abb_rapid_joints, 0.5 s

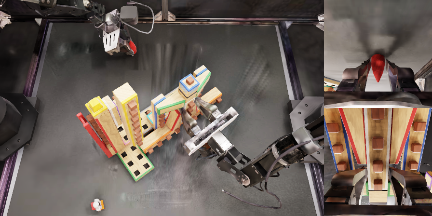R joints 29 25 38 -100 87 -27, 22 -55 162, 78 62 2, -62 78 1, 31. L joints 49 21 25 -44 27 79, 291 113 18, 2 -50 -87, 100 5 0, 30. Camera -254 2 729, 41 0 -91, 1 -100 0
T_ROB_R: MoveAbsJ [29.3,24.5,38.2,-99.5,87.2,-27.0], vmax, fine, tool0;
T_ROB_R: g_MoveTo 31.1;
T_ROB_L: MoveAbsJ [48.6,20.5,25.0,-43.5,27.2,79.1], vmax, fine, tool0;
T_ROB_L: g_MoveTo 30.0;

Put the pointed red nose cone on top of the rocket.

T_ROB_R: g_MoveTo 0.0;
T_ROB_L: MoveAbsJ [48.3,19.3,24.4,-41.6,28.2,76.4], vmax, fine, tool0;
T_ROB_L: g_MoveTo 0.0;
